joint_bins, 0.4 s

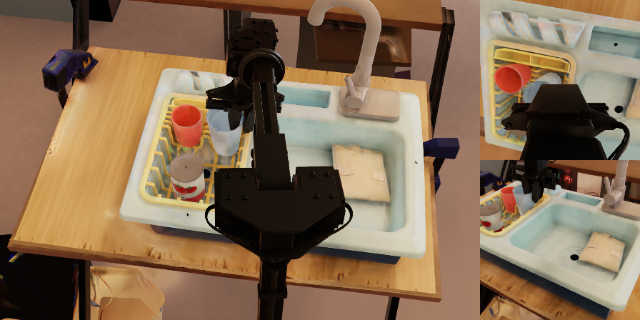R joints 9 11 0 6 76 -2, 347 66 113, 0 11 -99, 14 -98 -11, 6. Camera -160 5 744, 57 7 -82, 12 -99 0

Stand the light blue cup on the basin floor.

127 123 97 127 165 131 0
